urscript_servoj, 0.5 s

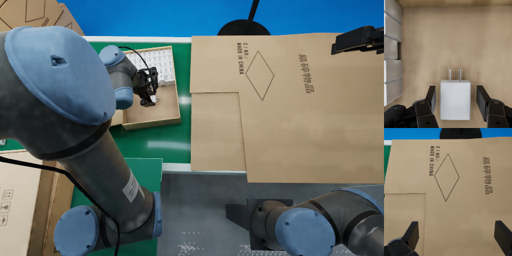R joints -72 -54 -112 -77 82 14, 374 -337 435, 48 0 -88, 2 -100 1, 87. L joints -79 -116 -125 -31 76 93, 504 186 -37, 3 -24 -97, -99 -14 0, 50. Camera 80 -3 768, 33 1 -94, 1 -100 0
servoj([-1.2582, -0.9364, -1.9469, -1.3429, 1.4293, 0.2455]) # right
rq_move(0) # right
servoj([-1.3705, -2.0179, -2.1733, -0.5410, 1.3280, 1.6200]) # left
rq_move(109) # left

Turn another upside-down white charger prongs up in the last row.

servoj([-1.7491, -2.1280, -1.9545, -0.7478, 1.9205, 1.2218]) # left
